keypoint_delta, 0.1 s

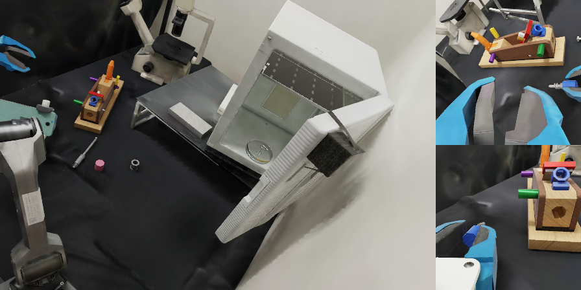R -308 815 794, -2 21 98, 100 1 2, 21. L -384 667 850, 74 47 47, 24 48 -85, 30. Camera 867, 26 66 71, 93 -37 0

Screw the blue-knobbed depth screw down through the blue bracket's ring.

R501498499517498501487497500 L500500500501502496499498503
